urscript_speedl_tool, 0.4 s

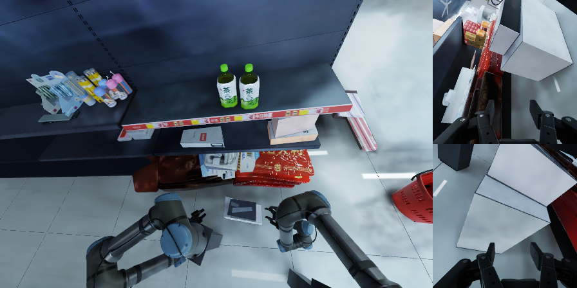R 134 1357 168, -74 56 38, 7 -50 86, 61. L -351 1290 175, 75 27 61, 2 90 -43, 60. Camera 1493, -16 84 52, 98 19 0

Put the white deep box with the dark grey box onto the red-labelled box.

speedl(in_tool([-0.030, -0.027, 0.038, 0.00, 0.00, 0.00]), a=5) # right
rq_move(80) # right
speedl(in_tool([-0.010, 0.020, 0.005, 0.00, 0.00, 0.00]), a=5) # left
rq_move(81) # left
